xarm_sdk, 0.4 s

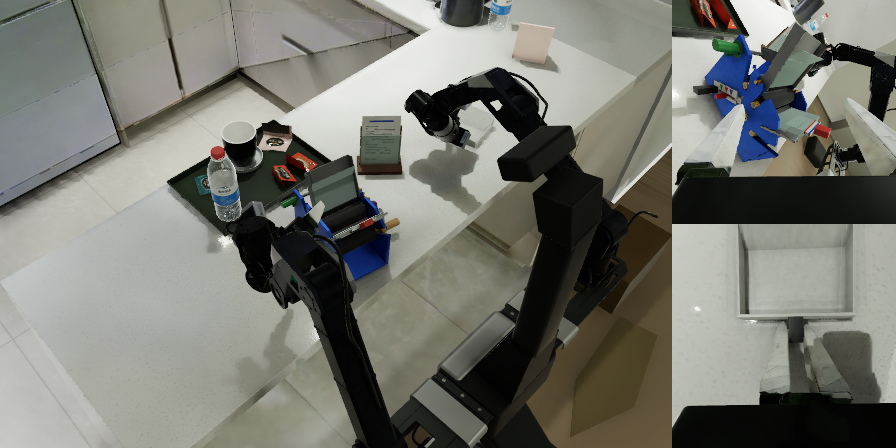R 487 -470 13, 12 -63 -77, -98 -19 0, 14. L 417 125 202, 41 -88 -22, -45 -41 79, 98. Camera -235 649 1148, 48 -45 -75, -69 -73 0
right.set_servo_cartesian([487.2, -470.4, 13.4, -179.9, -39.8, -79.1])
right.set_gripper_position(118)
left.set_servo_cartesian([416.7, 125.1, 202.2, 105.6, -34.5, 16.2])
left.set_gripper_position(841)

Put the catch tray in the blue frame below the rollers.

right.set_servo_cartesian([475.8, -456.7, 64.1, -180.4, -39.3, -77.0])
right.set_gripper_position(0)
left.set_servo_cartesian([416.9, 125.4, 202.1, 105.6, -34.5, 16.2])
left.set_gripper_position(850)
